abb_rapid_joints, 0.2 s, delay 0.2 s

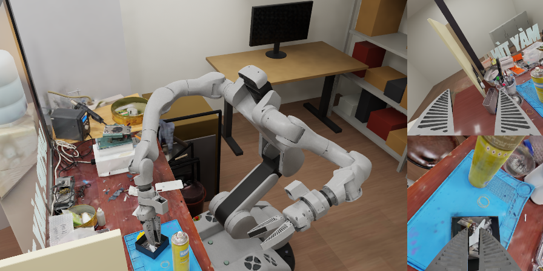R joints 46 -9 -118 -71 45 -19 45, 564 121 57, 7 35 -93, 90 38 21, 21. L joints 108 37 -88 -127 -39 23 -48, 400 555 410, 95 -11 -29, -25 -82 -52, 99. Base. Camera 914 1073 1275, -44 -70 -56, -85 53 0
T_ROB_R: MoveAbsJ [46.3,-9.3,-118.3,-70.9,44.7,-18.9,44.7], vmax, fine, tool0;
T_ROB_R: g_MoveTo 21.0;
T_ROB_L: MoveAbsJ [107.7,36.8,-88.4,-127.1,-39.1,22.6,-48.4], vmax, fine, tool0;
T_ROB_L: g_MoveTo 98.6;
Set_base [0.0,0.0,0.0];

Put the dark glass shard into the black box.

T_ROB_R: MoveAbsJ [47.6,-9.9,-118.1,-72.1,44.7,-19.4,45.6], vmax, fine, tool0;
T_ROB_R: g_MoveTo 34.0;
T_ROB_L: g_MoveTo 100.4;
